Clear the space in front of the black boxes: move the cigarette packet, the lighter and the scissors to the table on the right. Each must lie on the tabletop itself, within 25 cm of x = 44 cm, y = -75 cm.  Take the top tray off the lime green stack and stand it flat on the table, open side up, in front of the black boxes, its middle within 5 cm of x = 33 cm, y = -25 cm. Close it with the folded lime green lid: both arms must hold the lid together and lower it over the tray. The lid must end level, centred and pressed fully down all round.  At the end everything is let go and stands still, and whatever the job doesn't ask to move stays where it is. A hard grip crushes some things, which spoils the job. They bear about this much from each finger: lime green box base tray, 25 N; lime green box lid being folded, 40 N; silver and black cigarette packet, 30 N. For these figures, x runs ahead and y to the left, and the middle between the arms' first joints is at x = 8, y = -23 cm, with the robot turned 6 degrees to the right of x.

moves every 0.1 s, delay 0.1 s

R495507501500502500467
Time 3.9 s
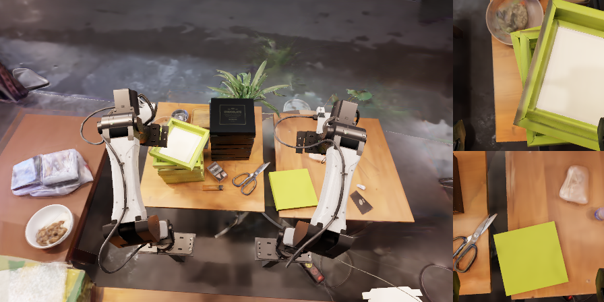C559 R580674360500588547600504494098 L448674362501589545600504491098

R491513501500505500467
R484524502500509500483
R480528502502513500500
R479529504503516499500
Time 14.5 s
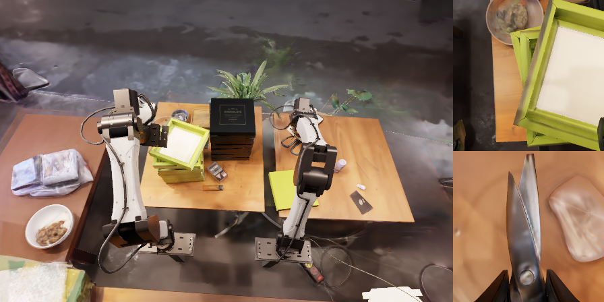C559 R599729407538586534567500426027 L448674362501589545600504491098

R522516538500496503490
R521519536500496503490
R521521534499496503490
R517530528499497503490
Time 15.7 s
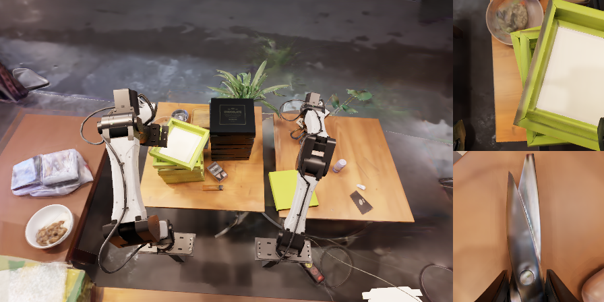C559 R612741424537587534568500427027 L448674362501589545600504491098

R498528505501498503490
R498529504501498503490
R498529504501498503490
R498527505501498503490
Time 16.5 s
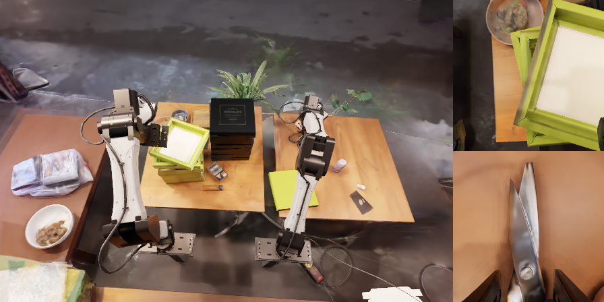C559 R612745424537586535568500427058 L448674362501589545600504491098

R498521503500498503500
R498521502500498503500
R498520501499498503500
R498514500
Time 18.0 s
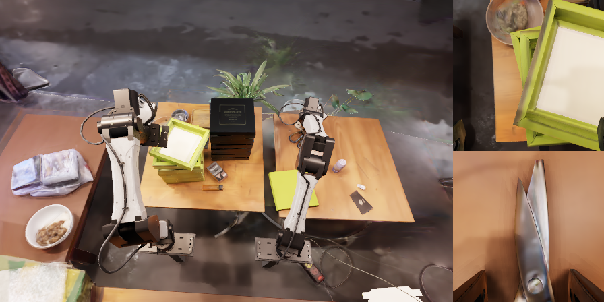C559 R612749426534587537570503428058 L448674362501589545600504491098

R498504497
R499492497
R499480497
R499459497
R499438498
R499422500503500498500
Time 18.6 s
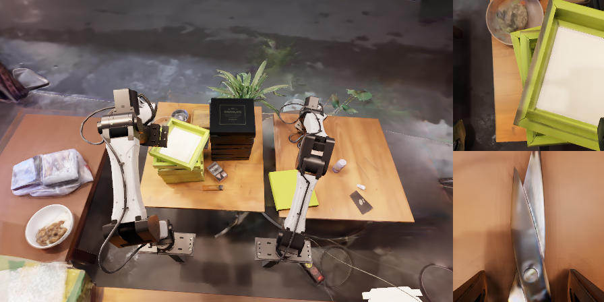C559 R611746424531590531570500428058 L448674362501589545600504491098

R498414501506499497500
R487429488506495497500
R478438479507491497500
R471445474509487496500
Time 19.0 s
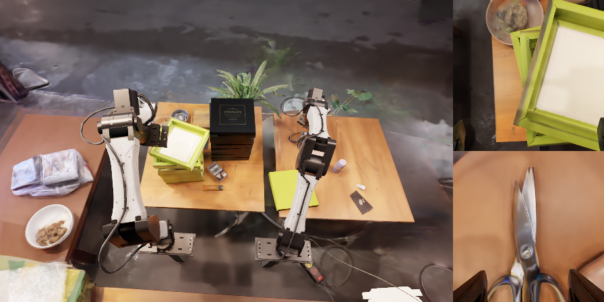C559 R609737418529592527571497430058 L448674362501589545600504491098

R468447484514484495500
R467451492517483495500
R468455494518483495500
R469456494518483496500
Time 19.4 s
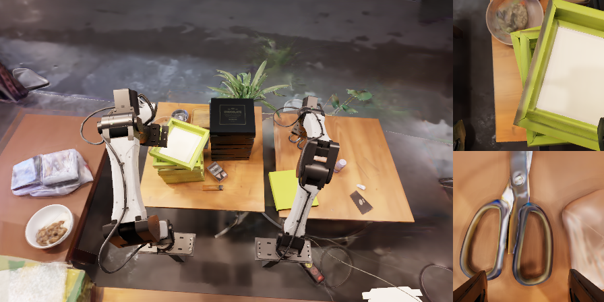C559 R598735406524593529581497442058 L448674362501589545600504491098

R469456494519483496500
R469456494519483496500
R468458494519484496500
R468460493519484497500
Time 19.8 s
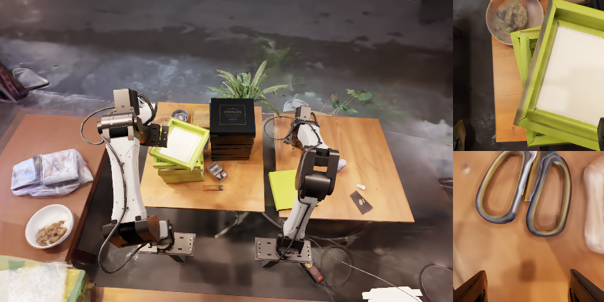C559 R587735397519592535589499455058 L448674362501589545600504491098

R467462492518484497500
R467463491518483498500
R467463491518483498500
R467465490518483499500
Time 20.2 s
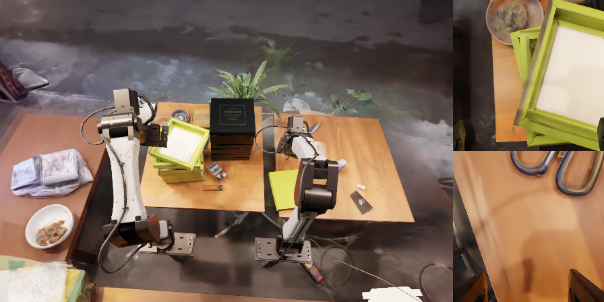C559 R576734388512591540595501470058 L448674362501589545600504491098

R466466489517484499500
R466468489517484499500
R465469488517484499500
R466471487516484500500
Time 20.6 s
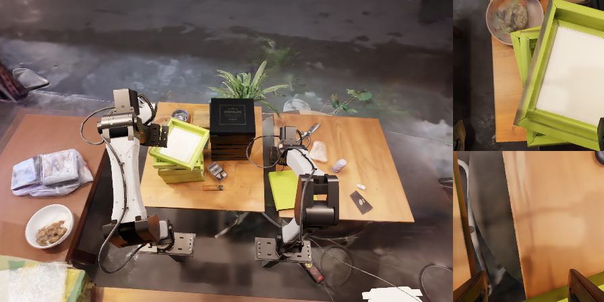C559 R566734378505589545599502486058 L448674362501589545600504491098

R466471487516484501500
R465472487516484501500
R465473486516485501500
R464475485515485502500
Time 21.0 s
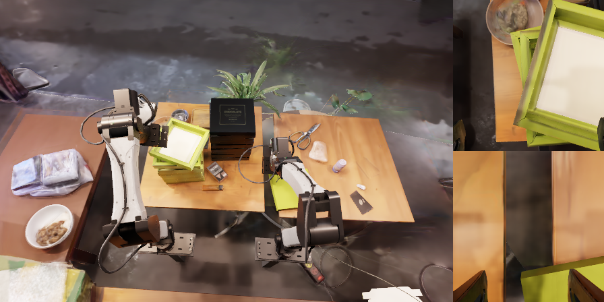C559 R555734369497588547600502503058 L448674362501589545600504491098

R465476485515485502500
R464477486515485503500
R462478486515484503500
R459478490514484504500
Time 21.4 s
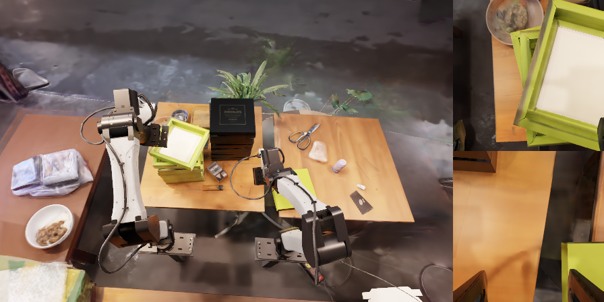C559 R544734359488587548598502520058 L448674362501589545600504491098

R457479494514483505500
R454479501514483506534
R452480505514482506534
R449480511514482507518
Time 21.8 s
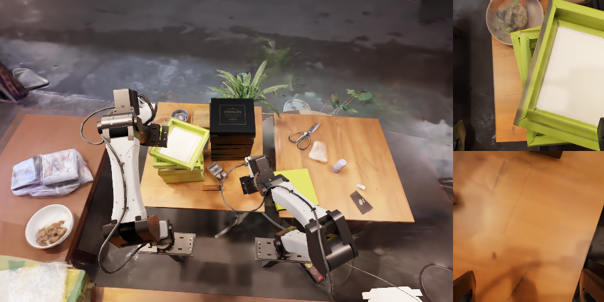C559 R531735354478586546592503538092 L448674362501589545600504491098

R449481515514482507500
R461477518514487508500
R462471524515488509500
R462467527515489510500
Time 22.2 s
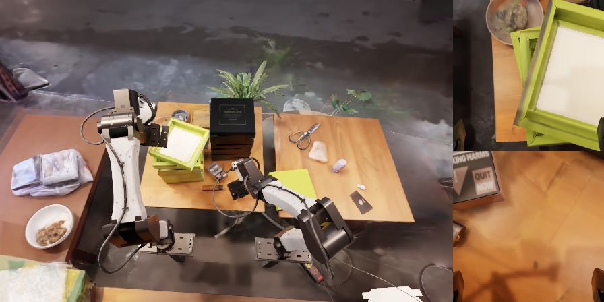C559 R522739353472587542586503551092 L448674362501589545600504491098

R459468527514489510500
R464469523514490510500
R468469520513491510500
R471469519513493509500
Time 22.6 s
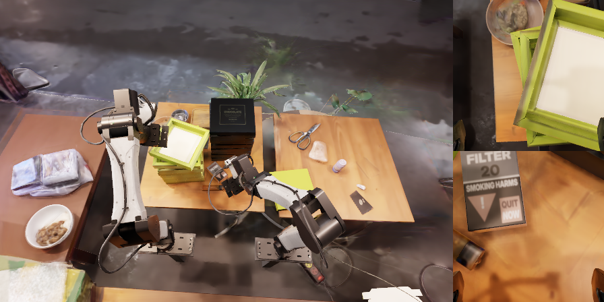C559 R515739356467585540581504559092 L448674362501589545600504491098

R472468519513493509500
R473468519513494509500
R475469518512494509500
R475469517512494509500
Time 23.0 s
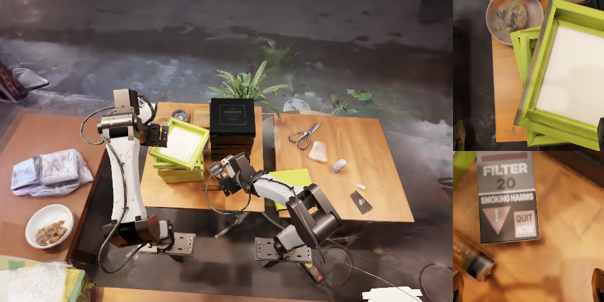C559 R511739357464585539578504563092 L448674362501589545600504491098

R475469517512494509500
R478469516512495508500
R480468516512497508500
R483468515511498508500
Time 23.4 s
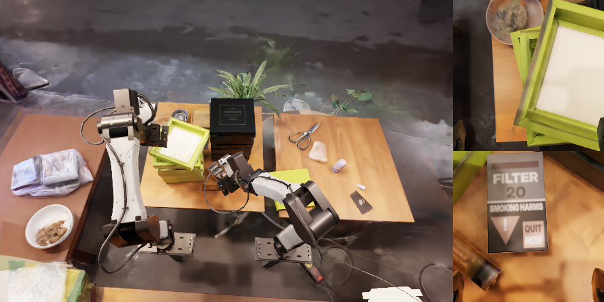C559 R509740358462584538576505565092 L448674362501589545600504491098

R484468515511498508500
R484469515511498508500
R485470514511498508500
R487472512510499507500
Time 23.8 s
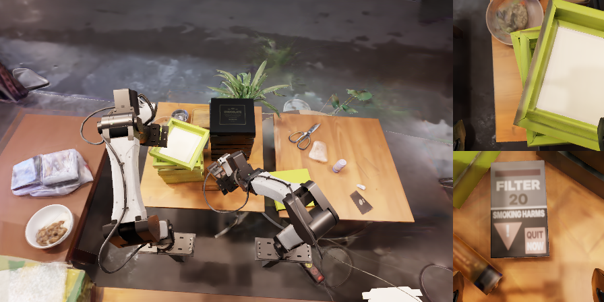C559 R507738359460583540575504566092 L448674362501589545600504491098

R490477509508499506500
R494484506505500504500
R498492503503500502500
hold
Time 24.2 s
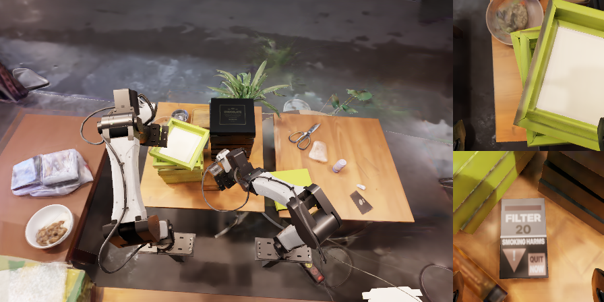C559 R504731362455577546574503567092 L448674362501589545600504491098

R501502499
R501503498
R502503498
R502503498
R502503498
R502503498
R502503498
R502503498
R502503499
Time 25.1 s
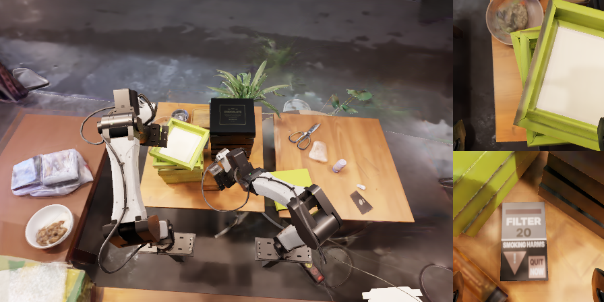C559 R504731362455577546574503567092 L448674362501589545600504491098

R501501499
hold
hold
R498509501
R496517502
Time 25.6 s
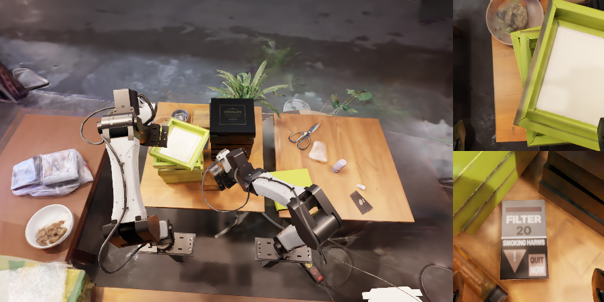C559 R504731361455577546574503567092 L448674362501589545600504491098

R494527504
R492535505
R493534506
R494529506
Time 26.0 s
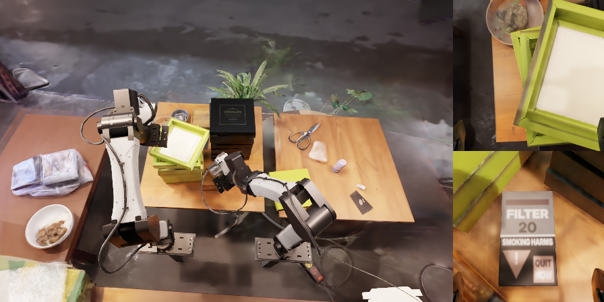C559 R503741361456578544573503568092 L448674362501589545600504491098

R495521507
R496518506
R497513505
R498510504
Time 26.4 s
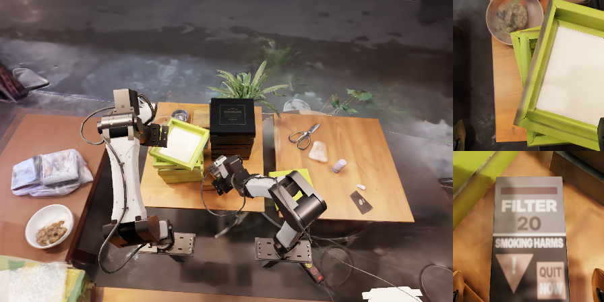C559 R502746362455577545573503568092 L448674362501589545600504491098

R500509501499501500495
R500508501498501500495
R501509500498501499491
R501509500498501499491
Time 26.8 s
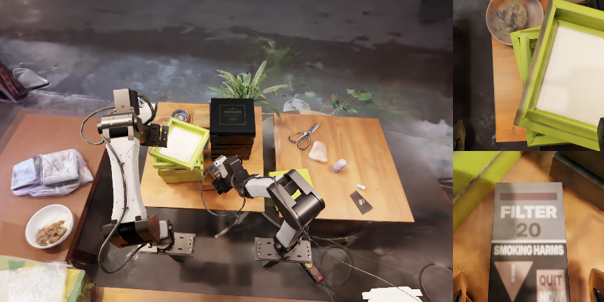C559 R502746363454576546573503568086 L448674362501589545600504491098

R501509500498501499491
R501507500498501499491
R501504500499501499491
R502503499499501499491
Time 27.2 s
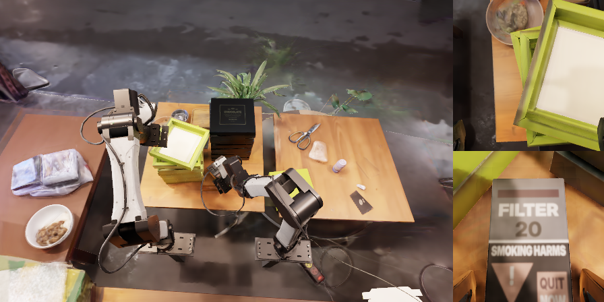C559 R501747363455577546573503568072 L448674362501589545600504491098

R501502499499501499491
R501501499499501500491
R501501499499500500491
R500500499499500500491
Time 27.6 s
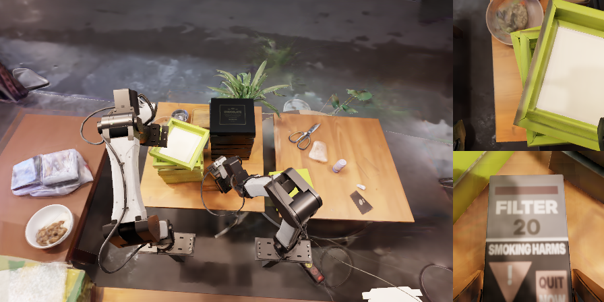C559 R502748363455577546574503567059 L448674362501589545600504491098

R500500499499500500491
R500500500500500500491
R500499500500500500491
R500500500500500500491
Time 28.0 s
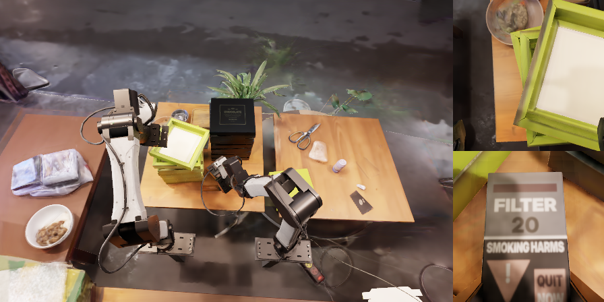C559 R502748363456577545574503567049 L448674362501589545600504491098

R500500500500500500495
R500500500500500500495
R499488501500500500495
R499477501500500500506
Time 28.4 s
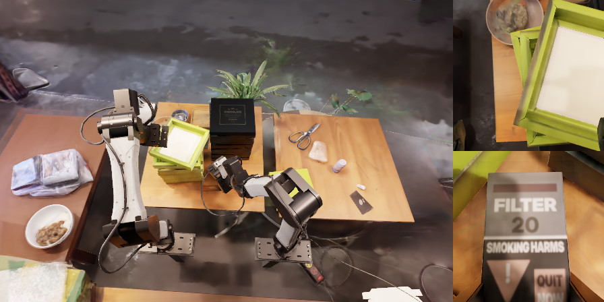C559 R502748363456577545574503567049 L448674362501589545600504491098

R499467502
R497458503
R497466504
R498479502
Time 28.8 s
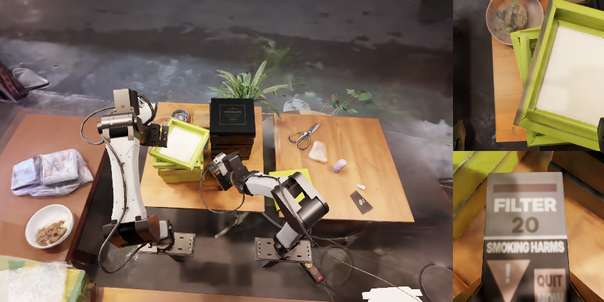C559 R501739364456577545574503567049 L448674362501589545600504491098

R500492499
R500494500
R498492502
R498491503
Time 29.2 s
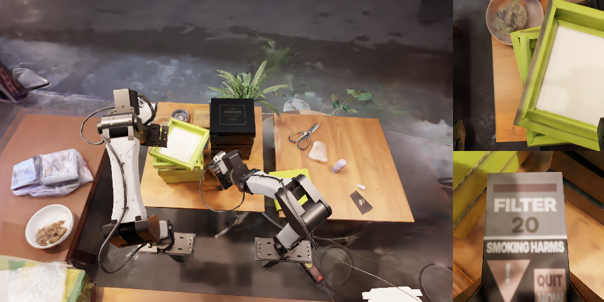C559 R502739363457579544574503567049 L448674362501589545600504491098

R497490504503500502500
R497491503503500502500
R497492503
R498495502
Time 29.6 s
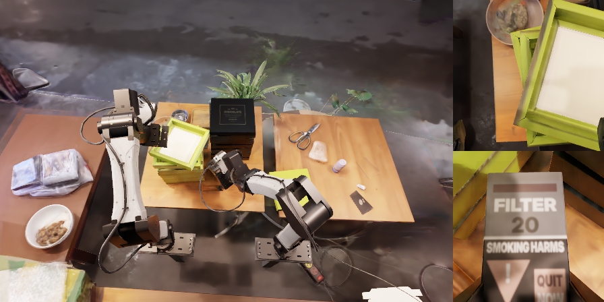C559 R502738363456578545574503567049 L448674362501589545600504491098

R498497502
R498498502
R498498502
R499498502
R499499501
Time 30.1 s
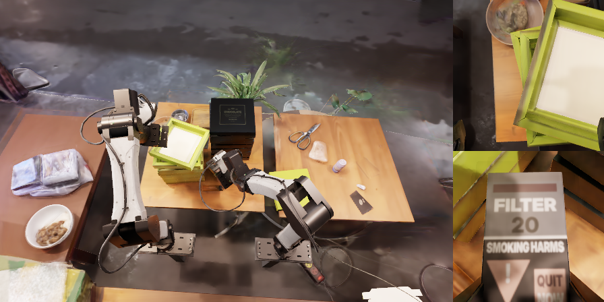C559 R502737363456578545574503567049 L448674362501589545600504491098

hold
hold
hold
hold
